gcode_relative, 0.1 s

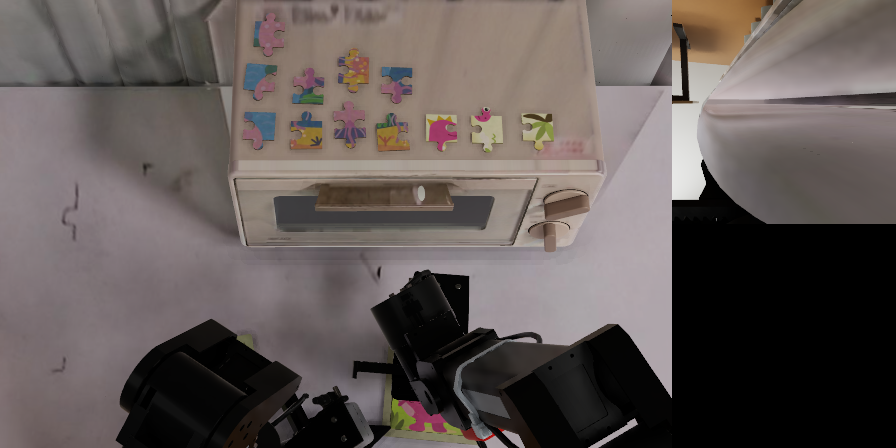R 325 -113 15, 33 -5 -94, 12 99 -1, 20. L 262 -49 12, 40 -84 -37, 90 43 1, 0. Camera 7 3 1112, 41 -1 -91, -3 -100 0

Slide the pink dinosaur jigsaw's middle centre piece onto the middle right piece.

T1 G91 G1 X0.0 Y0.0 Z0.0 A0.0 B0.0 C0.0 S20.0
